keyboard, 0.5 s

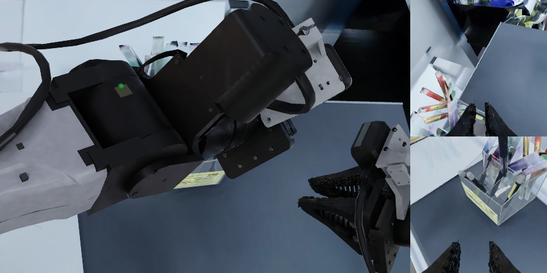R 264 549 280, -73 56 40, 48 0 88, 25. L 189 482 342, 59 55 60, 57 25 -79, 10. Camera 717, 22 83 50, 97 -26 0

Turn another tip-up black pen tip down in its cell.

L> f40 w8 x10
